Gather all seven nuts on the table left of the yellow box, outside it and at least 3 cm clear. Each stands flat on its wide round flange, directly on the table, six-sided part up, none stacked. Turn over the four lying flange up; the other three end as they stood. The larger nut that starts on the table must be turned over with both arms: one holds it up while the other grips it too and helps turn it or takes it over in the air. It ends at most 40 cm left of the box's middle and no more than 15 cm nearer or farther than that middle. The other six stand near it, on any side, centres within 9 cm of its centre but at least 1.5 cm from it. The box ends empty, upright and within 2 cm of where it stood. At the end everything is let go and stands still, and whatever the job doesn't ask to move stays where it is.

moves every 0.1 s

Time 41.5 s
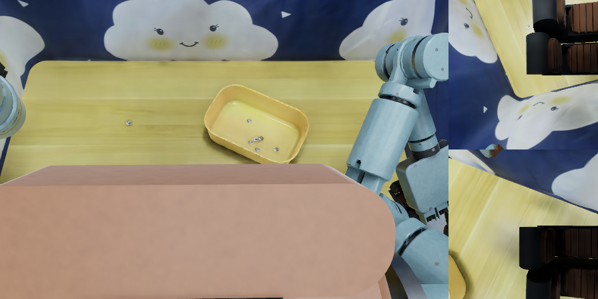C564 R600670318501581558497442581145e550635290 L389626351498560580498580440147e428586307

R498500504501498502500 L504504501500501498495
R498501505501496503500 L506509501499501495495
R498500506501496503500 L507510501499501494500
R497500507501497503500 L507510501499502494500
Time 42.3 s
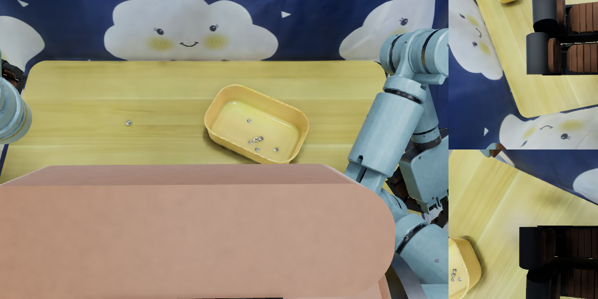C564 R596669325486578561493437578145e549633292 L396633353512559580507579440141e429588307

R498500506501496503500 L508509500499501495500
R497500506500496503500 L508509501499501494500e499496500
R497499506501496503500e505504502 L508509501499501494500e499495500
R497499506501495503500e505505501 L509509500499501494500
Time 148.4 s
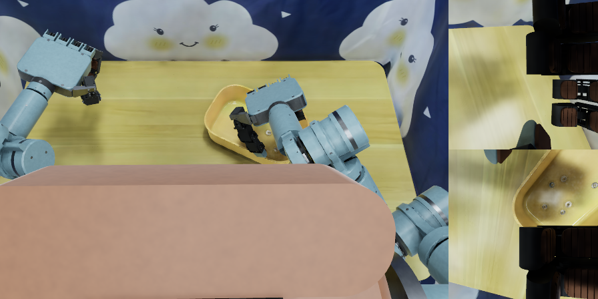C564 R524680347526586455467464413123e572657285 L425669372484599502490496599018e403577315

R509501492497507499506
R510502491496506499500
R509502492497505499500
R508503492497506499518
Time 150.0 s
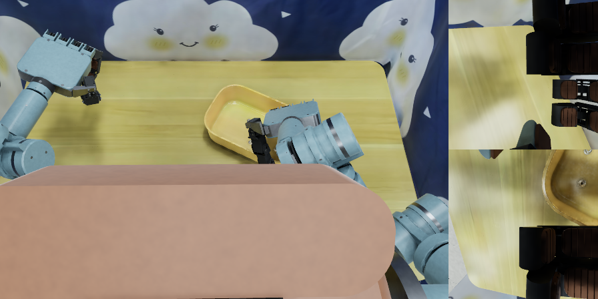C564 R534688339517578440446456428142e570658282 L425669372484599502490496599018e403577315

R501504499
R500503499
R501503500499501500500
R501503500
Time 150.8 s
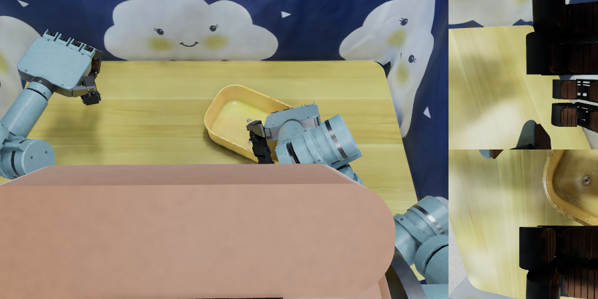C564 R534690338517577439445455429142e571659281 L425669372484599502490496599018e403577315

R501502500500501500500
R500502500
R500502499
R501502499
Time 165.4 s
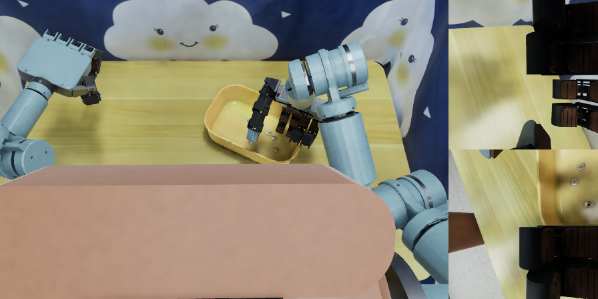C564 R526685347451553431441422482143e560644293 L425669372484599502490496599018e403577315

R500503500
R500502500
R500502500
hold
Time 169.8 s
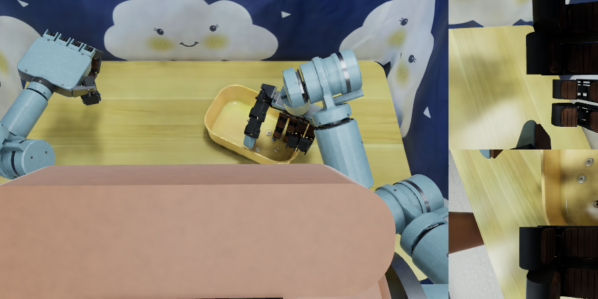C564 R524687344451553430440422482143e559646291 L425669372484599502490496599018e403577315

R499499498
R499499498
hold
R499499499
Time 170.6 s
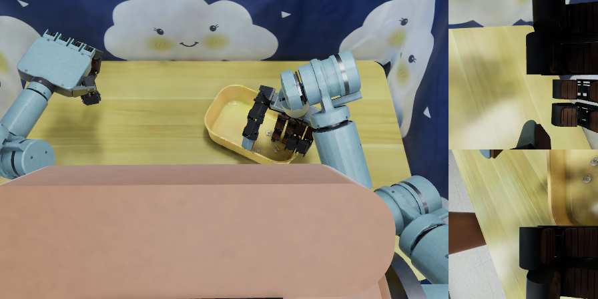C564 R523686343451553430440422482143e559646290 L425669372484599502490496599018e403577315

hold
R499499499
R498499498
R498499498
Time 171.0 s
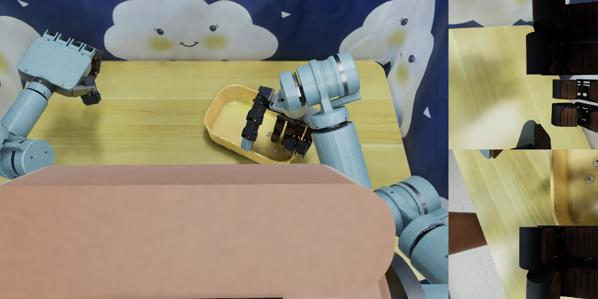C564 R523686342451553430440422482143e558646290 L425669372484599502490496599018e403577315

hold
hold
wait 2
R499502497505500497500
R498505495511500495500
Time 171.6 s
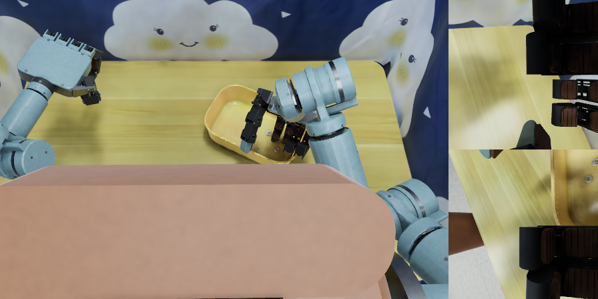C564 R523687341453558434438425478143e558648288 L425669372484599502490496599018e403577315

R499504496508499496500
R500504496505499497500
R499505497506500497500
R499506497506499497500
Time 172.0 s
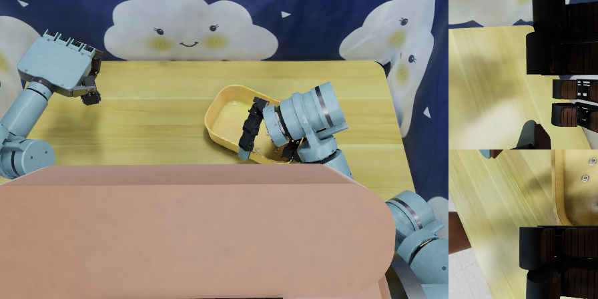C564 R522689340456567440435430470143e558652283 L425669372484599502490496599018e403577315

R499505498505499497500e505506497
R500505498504500497500e506505499
R501502499503500498500
R500502499502499499500
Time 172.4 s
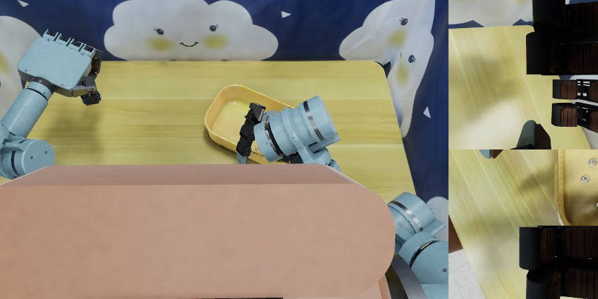C564 R521690339459571443433434466143e559654281 L425669372484599502490496599018e403577315

R500504499503499499500
R500504499503500498500
R500503499502500498500
R500502500502500499500
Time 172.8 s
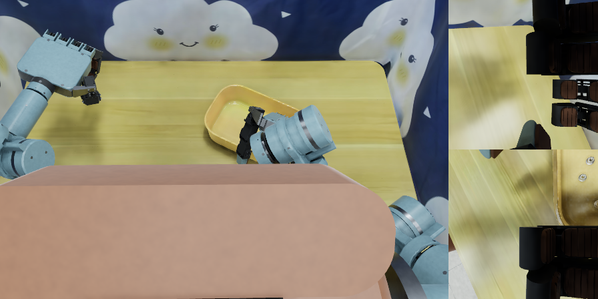C564 R522691339460574446432437463143e560655279 L425669372484599502490496599018e403577315

R500503499502500499500
R500502499502500499500
R500502499502500499500e505502503
R500502499502500499500e505502503
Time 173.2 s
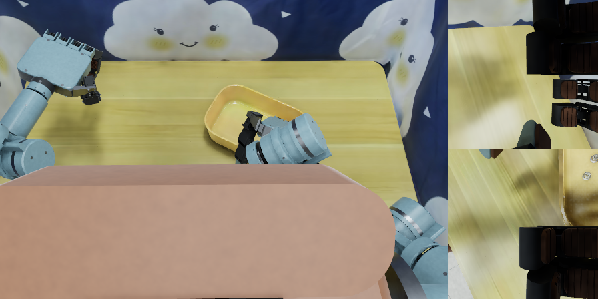C564 R521693338461576448431439461143e561656279 L425669372484599502490496599018e403577315

R501503500502499498500
R500503500502499499500
R500502500502500499500
R500502499
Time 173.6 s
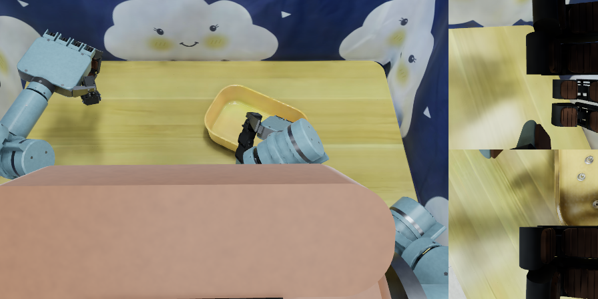C564 R522693338463579451430442459143e561656278 L425669372484599502490496599018e403577315

R500502499
R500502500
hold
hold
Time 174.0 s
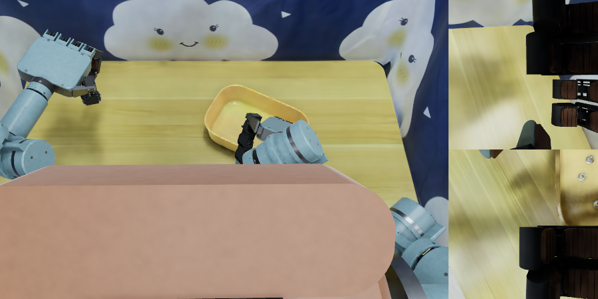C564 R521694338463579451430442459143e561657278 L425669372484599502490496599018e403577315

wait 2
R499501499
R499501498
R499501498
R499501498
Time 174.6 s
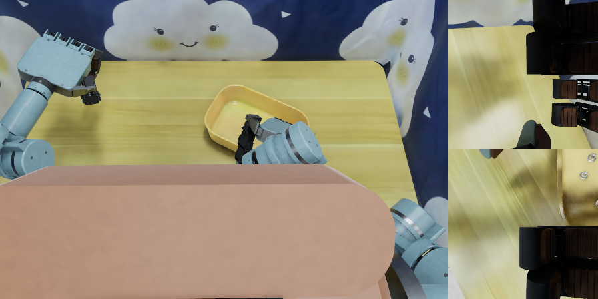C564 R521695338463579451430442459143e561657278 L425669372484599502490496599018e403577315

R499501499
R499501499
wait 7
R500501500
hold
hold
R500501500
hold
R501501501
hold
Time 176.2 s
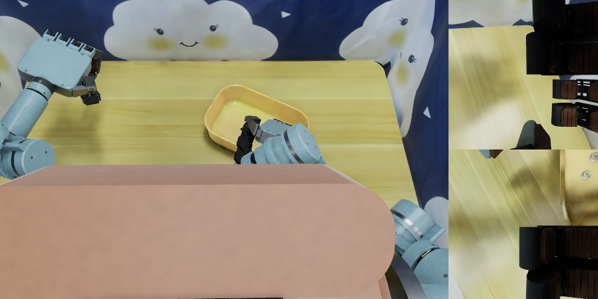C564 R521695338463579451430442459144e561657277 L425669372484599502490496599018e403577315

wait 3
R500501500
hold
R500501500
R501501501
R501501501
R500501500
R500502500
hold
hold
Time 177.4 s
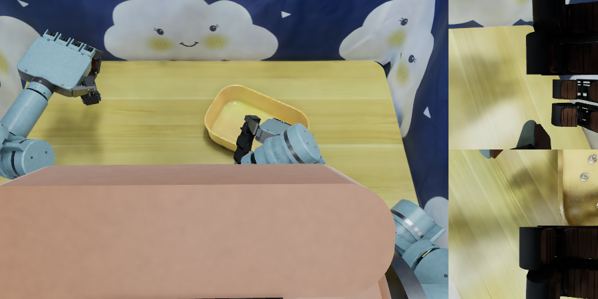C564 R521695338463579452430442458143e561657277 L425669372484599502490496599018e403577315

hold
hold
hold
hold
R500500500
hold
R500500500
hold
R501500501
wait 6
R500500501
R500500501
R501500501
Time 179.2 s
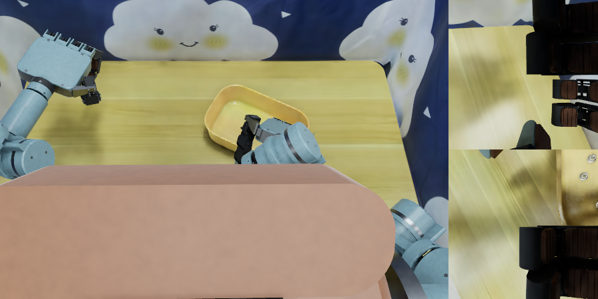C564 R521695339463579452430442458143e561657277 L425669372484599502490496599018e403577315

hold
R501500501
R500500502
hold
hold
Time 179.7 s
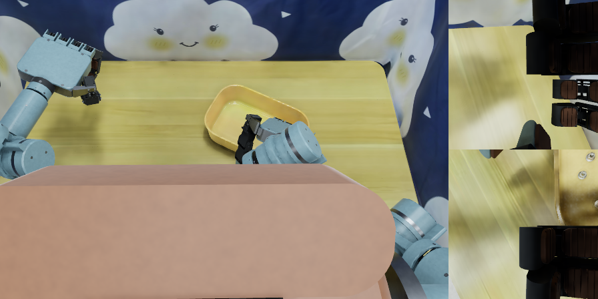C564 R522696339463579452430442459143e562657278 L425669372484599502490496599018e403577315

hold
hold
hold
R501500500
R501501500
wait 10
R500500501
hold
R500501500
hold
hold
hold
hold
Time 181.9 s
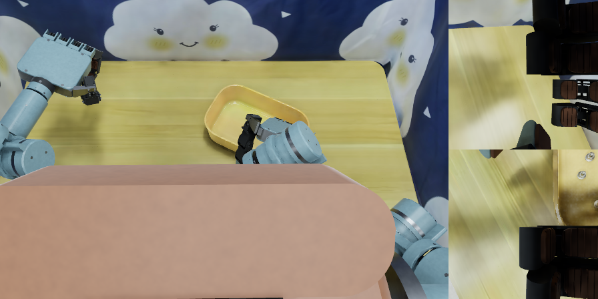C564 R522696339463579451430442459143e562657278 L425669372484599502490496599019e403577315

hold
hold
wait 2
R500495500
R500489500
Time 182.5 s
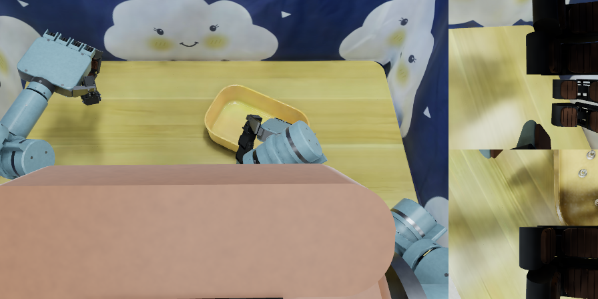C564 R522695339463579451430442459143e562657278 L425669372484599502490496599019e403577315

R501492500499498496500
R501497499498495493500
R501498499497495494500
R501498499497496494500
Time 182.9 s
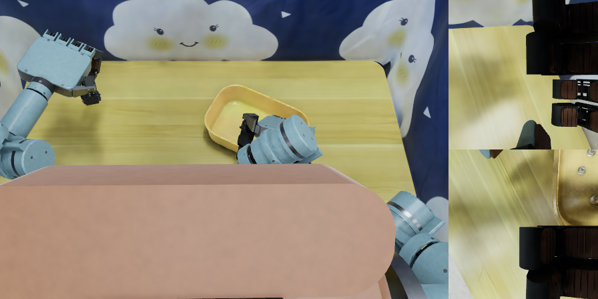C564 R523694338474580446427447457143e560655280 L425669372484599502490496599019e403577315

R501498499497496494500
R500498499497496495500
R500499500498497496500
R501499499498497495500
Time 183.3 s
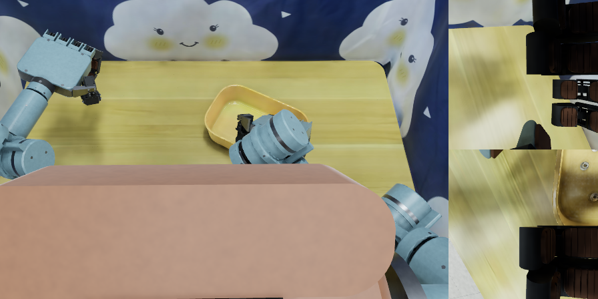C564 R524693338483579442426451455143e558652282 L425669372484599502490496599019e403577315

R501499499497496494500e499493510
R500498499497496494500e498493510
R501498500498497495500
R501499499497495494500
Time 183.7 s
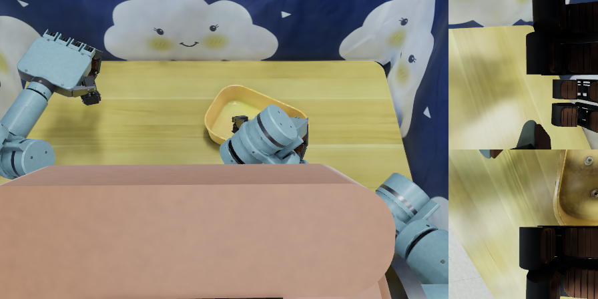C564 R524693337494578437424456452143e557650285 L425669372484599502490496599019e403577315

R502498498495493491500
R501498499498497494500
hold
hold
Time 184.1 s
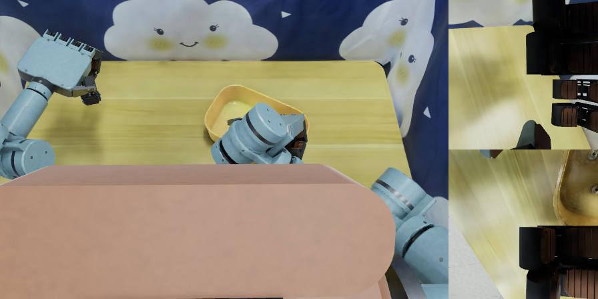C564 R525692337503576435423460450143e555648286 L425669372484599502490496599019e403577315

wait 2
R499501500
R498501499
R498501499
R498502499
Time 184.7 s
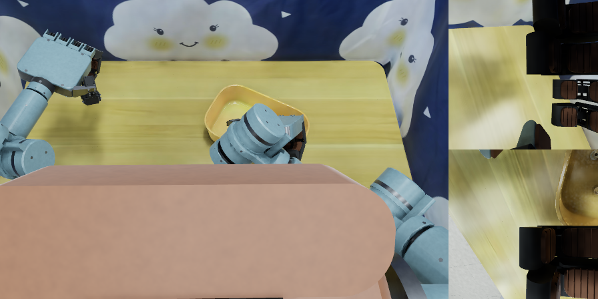C564 R524693336503576435423460450143e555648286 L425669372484599502490496599019e403577315

R498502499
R498501500
R498501500
R498502499
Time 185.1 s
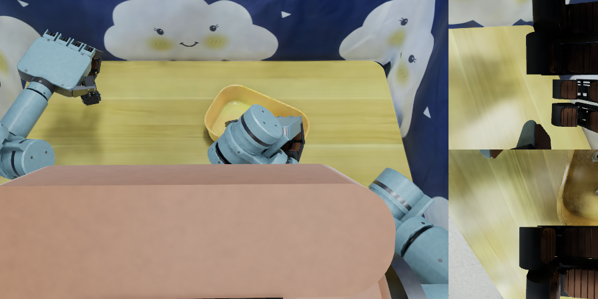C564 R523693336503576435423460450143e554648286 L425669372484599502490496599019e403577315

R498502499
R498501499
R498501499
hold
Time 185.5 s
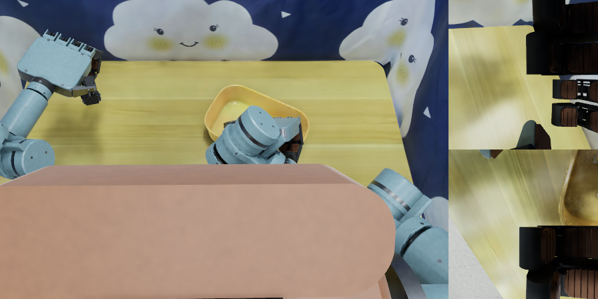C564 R523694336503576435423460450143e553647285 L425669372484599502490496599019e403577315

R500502499
R500502500
R499502500
hold
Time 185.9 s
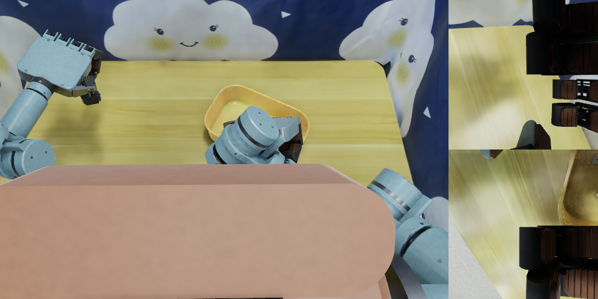C564 R522694336503576435423460450143e553647285 L425669372484599502490496599019e403577315

R500501500
R500502500
hold
R500502500
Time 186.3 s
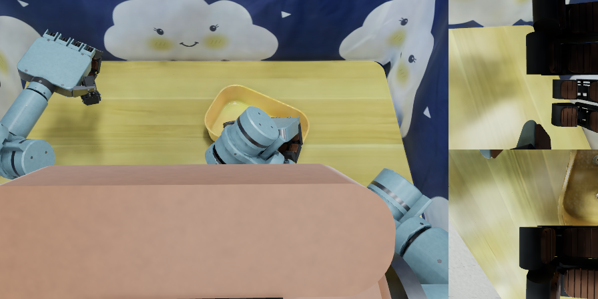C564 R522695336503576435423460450143e553647285 L425669372484599502490496599019e403577315

R500502501
R500500500
R500500500
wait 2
R501500502
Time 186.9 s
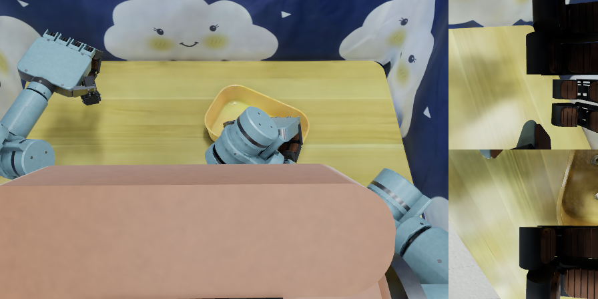C564 R522695337503577436423460450143e553647285 L425669372484599502490496599019e403577315

R502500503
R502500503
R502500503
R502500503
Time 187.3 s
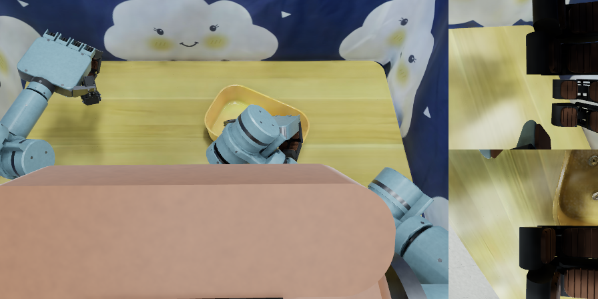C564 R523695338503577436423460449142e554647286 L425669372484599502490496599019e403577315

R502500503
R501500502
R501500502
R502500502
